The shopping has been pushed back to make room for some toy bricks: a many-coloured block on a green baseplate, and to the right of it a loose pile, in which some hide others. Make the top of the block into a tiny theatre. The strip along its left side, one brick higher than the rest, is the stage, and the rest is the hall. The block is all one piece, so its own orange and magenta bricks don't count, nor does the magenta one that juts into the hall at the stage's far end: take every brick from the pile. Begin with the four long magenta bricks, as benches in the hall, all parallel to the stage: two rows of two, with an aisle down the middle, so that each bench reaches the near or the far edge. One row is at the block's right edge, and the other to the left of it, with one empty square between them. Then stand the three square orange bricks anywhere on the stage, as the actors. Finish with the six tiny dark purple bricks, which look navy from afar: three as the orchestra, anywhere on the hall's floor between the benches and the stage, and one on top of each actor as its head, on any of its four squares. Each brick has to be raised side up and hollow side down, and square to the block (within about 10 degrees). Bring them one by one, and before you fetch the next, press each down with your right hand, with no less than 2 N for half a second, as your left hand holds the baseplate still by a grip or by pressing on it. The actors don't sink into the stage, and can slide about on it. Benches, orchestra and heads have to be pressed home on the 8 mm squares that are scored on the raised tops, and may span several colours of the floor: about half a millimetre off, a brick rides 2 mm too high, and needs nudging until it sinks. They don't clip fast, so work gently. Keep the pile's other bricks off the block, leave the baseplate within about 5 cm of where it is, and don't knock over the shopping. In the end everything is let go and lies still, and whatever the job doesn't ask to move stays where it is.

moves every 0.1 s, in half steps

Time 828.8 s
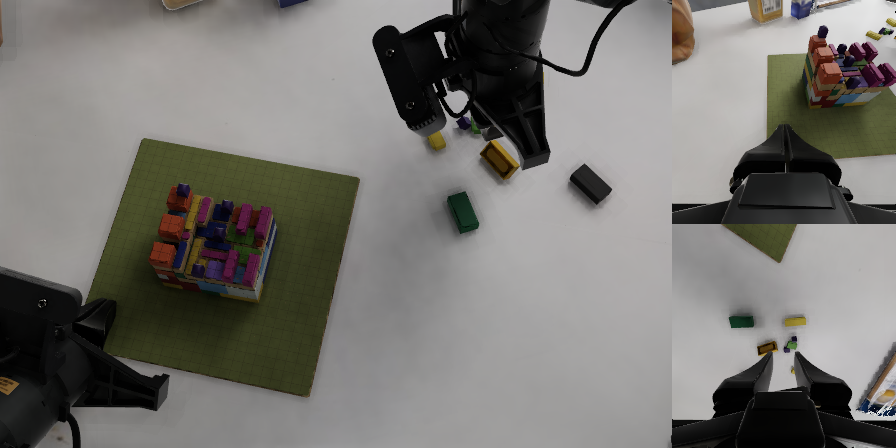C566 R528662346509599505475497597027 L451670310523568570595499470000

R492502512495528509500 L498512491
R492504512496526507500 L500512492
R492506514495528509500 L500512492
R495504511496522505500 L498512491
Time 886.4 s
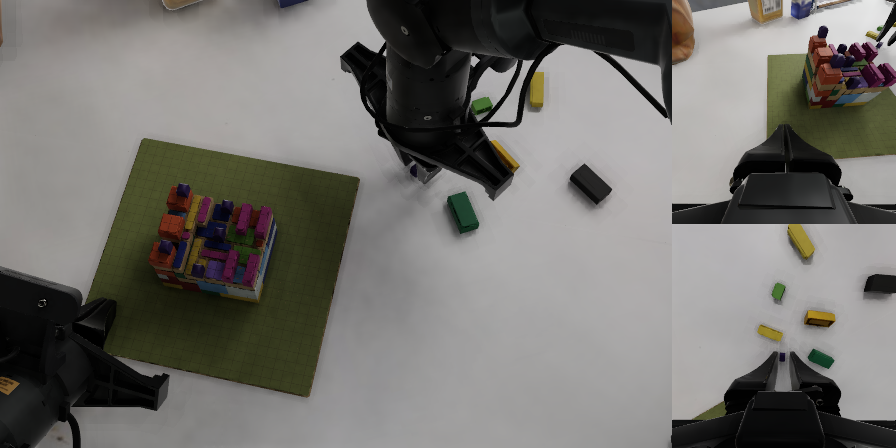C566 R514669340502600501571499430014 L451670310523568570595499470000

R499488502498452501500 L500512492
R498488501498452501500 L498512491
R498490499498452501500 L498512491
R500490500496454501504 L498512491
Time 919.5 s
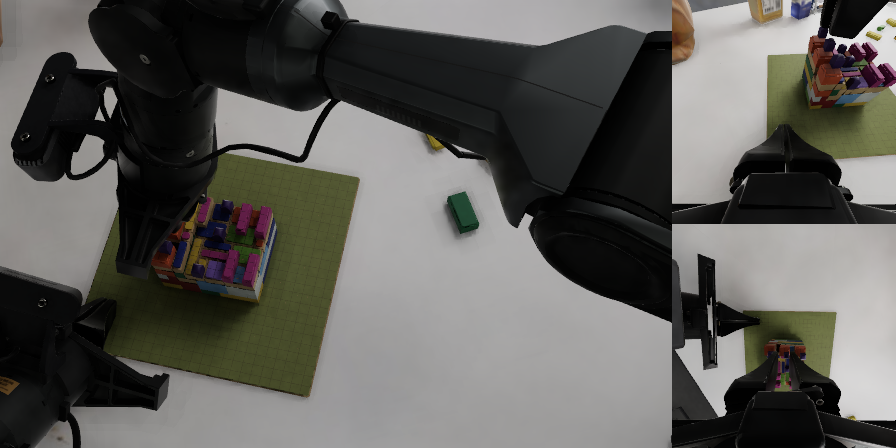C566 R465651320483599496521508598014 L451670310523568570595499470000

L498512491
L499512489
L499512489
L498512491
L498512491
R503502503500502500485 L498512491
R505500505500502500485 L498512491
R506500508 L498512491
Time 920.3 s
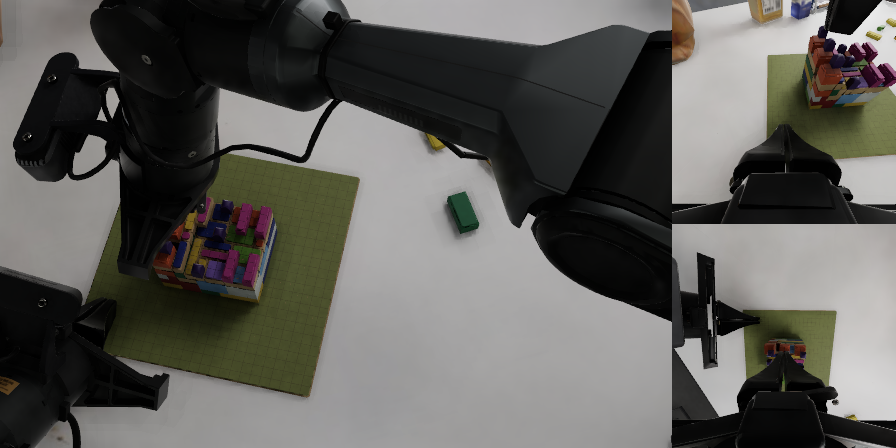C566 R465651320484599496521508597000 L451670310523568570595499470000

R506500510 L498512491
R504500507 L498512491
R503500505 L498512491
R501504502 L498512491
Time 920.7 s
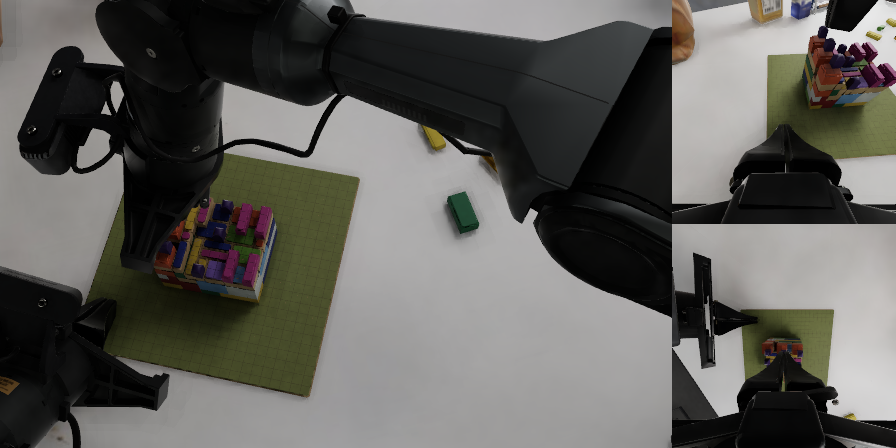C566 R466651321484599496522508597000 L451670310523568570595499470000

R502510501 L498512491
R502514501 L498512491
R499516502 L498512491
R495514505 L498512491
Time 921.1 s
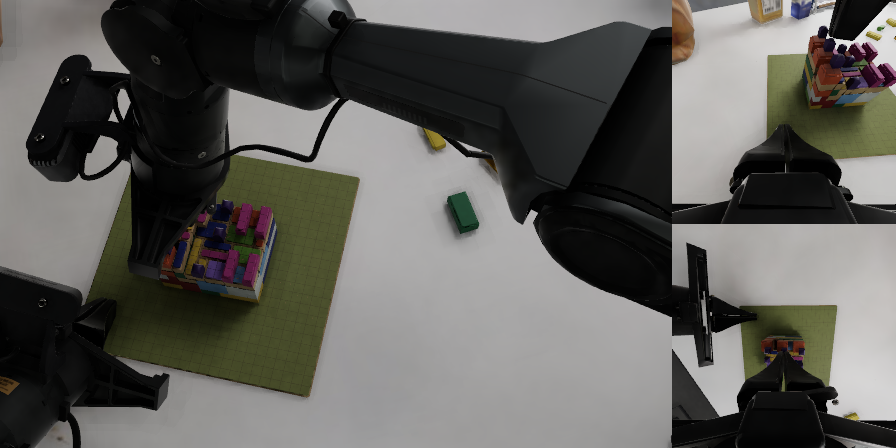C566 R467653320485599495522508597000 L451670310523568570595499470000

R495516505 L498512493
R495518505 L498512491
R495520503 L496512491
R495518503 L496512491
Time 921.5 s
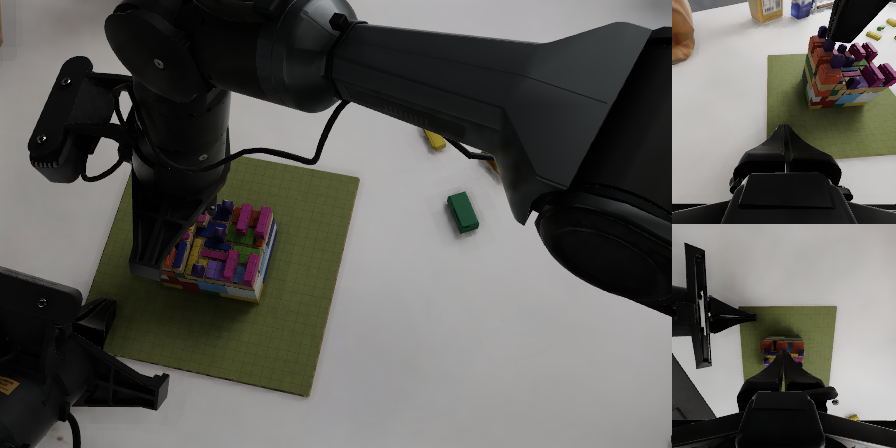C566 R467654321484599496522508597000 L451670310523568570595499470000

R495518503 L498512491
R495518503 L498512491
R495518503 L498512491
R495518503 L498512491
R495518503 L498512491
R495516503 L498512491
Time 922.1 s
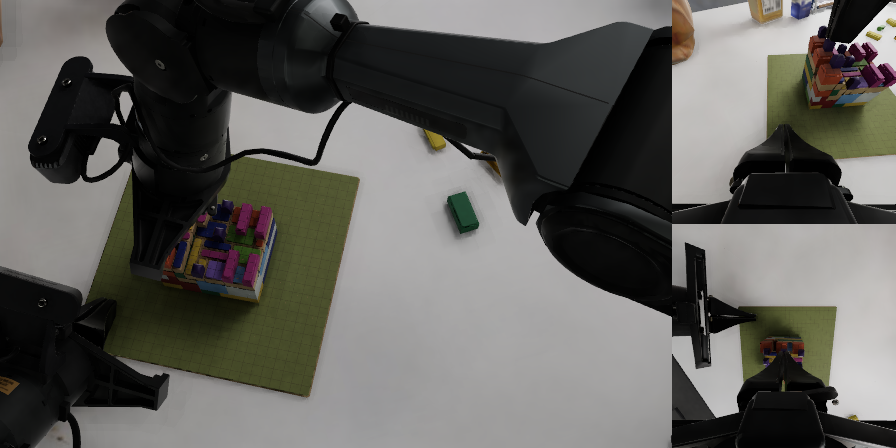C566 R467654321484599496522508597000 L451670310523568570595499470000

R495516503 L498512493
R497516503 L498512493
R497516503 L496512491
R497514503 L496512491
R497514503 L498512491
R497514503 L498512491
R497514503 L498512491
R497514503 L498512491
R497514503 L499512489
R497514503 L499512489
R499502504 L499504489
R501490504 L498494491
R499480504 L498486491
R501468504 L498478491
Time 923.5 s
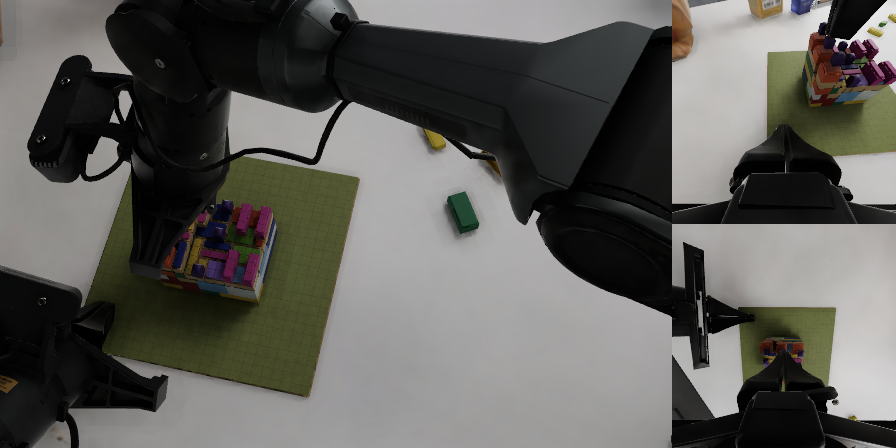C566 R467653321484599496521507597000 L451670309522570568595499470000

R501472502 L501456496500500500540
R502476501 L502434501502500499540
R514460494504500499540 L506418510509500498540
R524442488508500500540 L509408521516500496529
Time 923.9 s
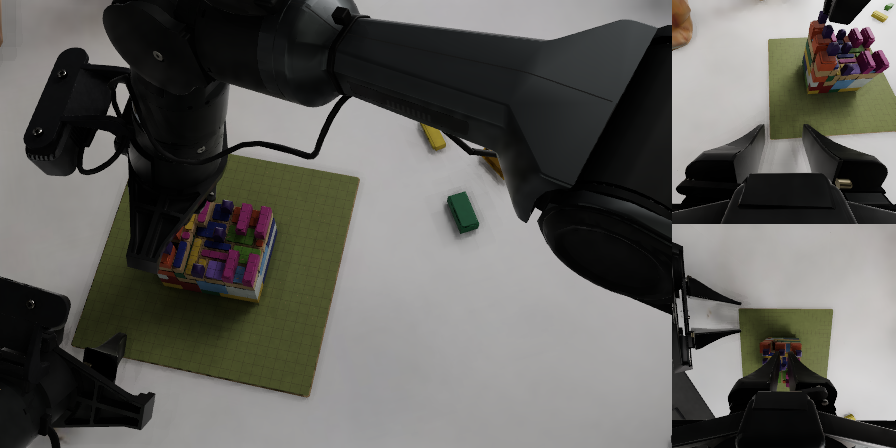C566 R467652321483599496521507597010 L449667304519577561596499471044

R539442486510500503540 L512420530521500493515
R544454483508500502529 L512438532521500493505
R542468484506500502516 L514450533521502493500
R532474488506498502506 L513452535522502494500
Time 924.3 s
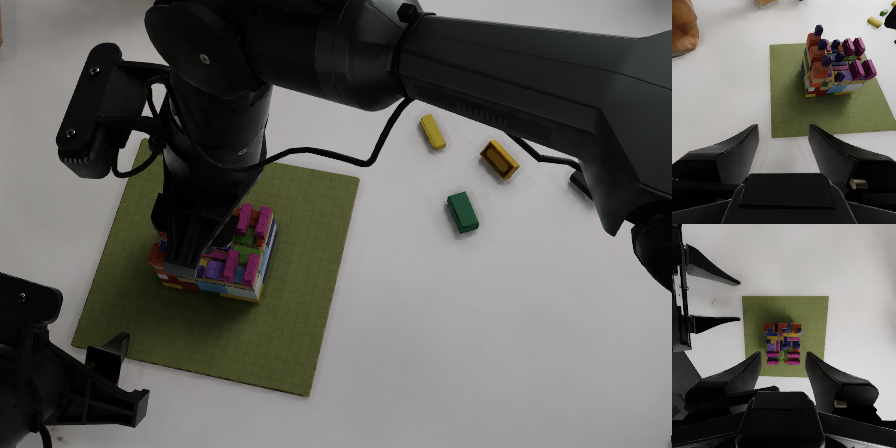C566 R474647319484599500522504598058 L449664303519578560596499471059

R519476493505498504500 L513450537522500494500
R516476496505500504500 L513450537522500494500
R513476497505500504500 L512458532520502495500
R516476496505500504500 L509472521514500495500
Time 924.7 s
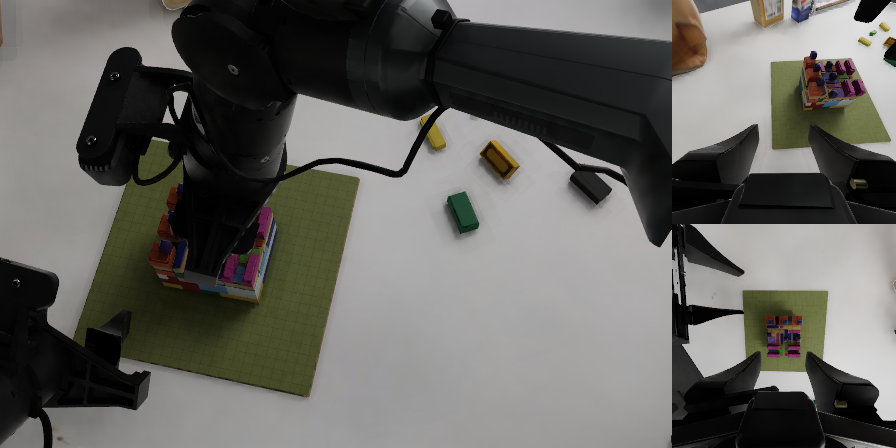C566 R477645318483599502522502598059 L450659307521573565596499471059

R516476496505500504500 L505486512507500498500
R516476496505500504500 L503494505
R513478497
R509478498
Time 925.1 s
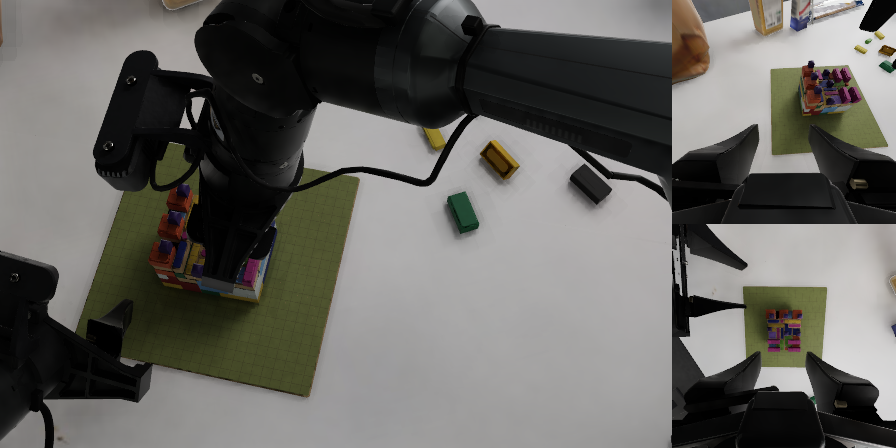C566 R480645317483598503521501598059 L451657308521571567596499470059

R504480501
R501482502
R499482502
R499482502
R501482502
R500484500
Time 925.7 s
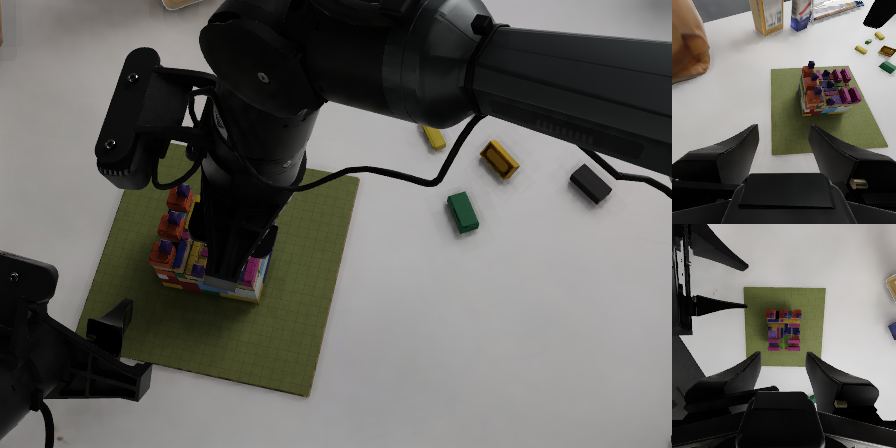C566 R480644317482598504521500598059 L451657308521571567596499471059

R500488500
R500494500
hold
hold
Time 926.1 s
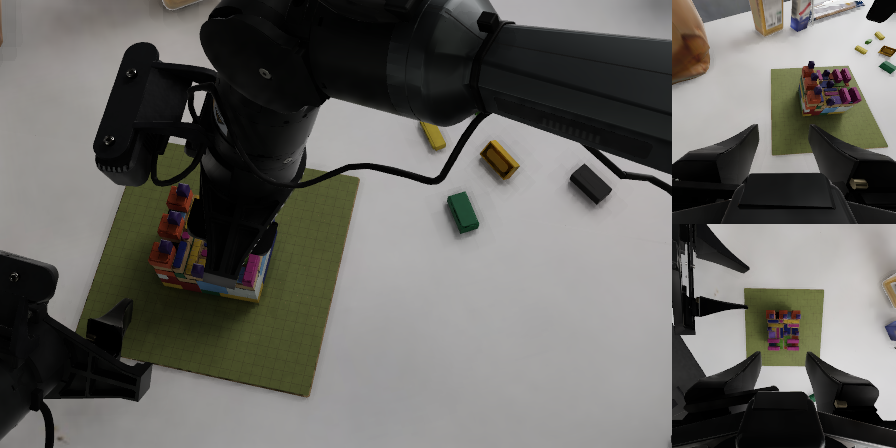C566 R480642317481598504521500598059 L451657308521571567596499471059

hold
hold
hold
hold
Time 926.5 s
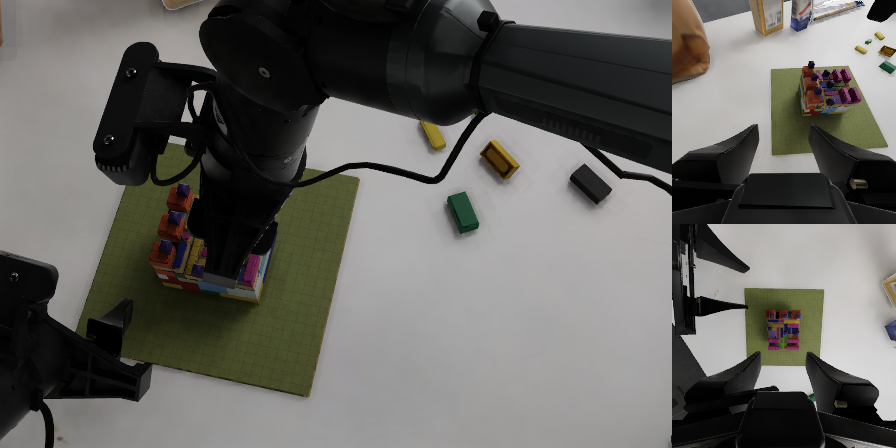C566 R480642317482598504521500598059 L451657308521571567596499471059

hold
hold
hold
hold
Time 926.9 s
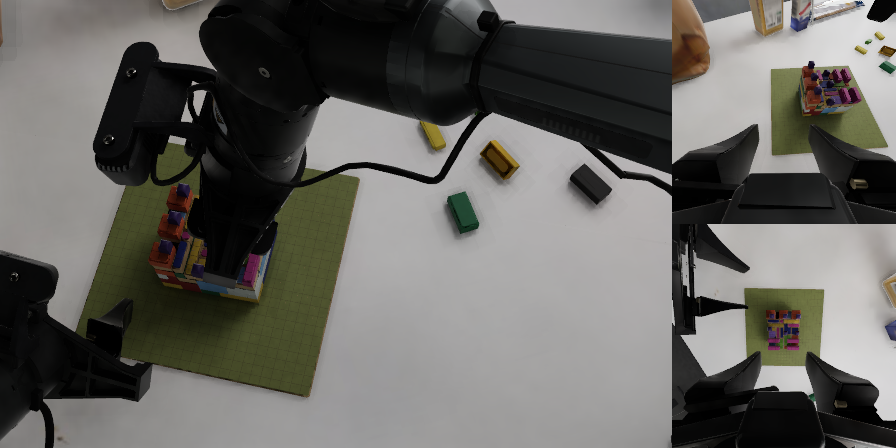C566 R480642317482598504521500598059 L451657308521571567596499471059

hold
hold
hold
hold
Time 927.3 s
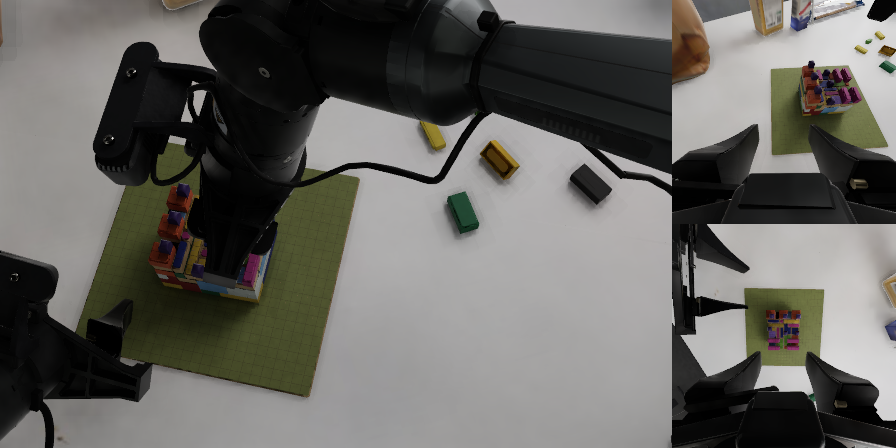C566 R480642317482598504521500598059 L450657308521571567596499471059

done
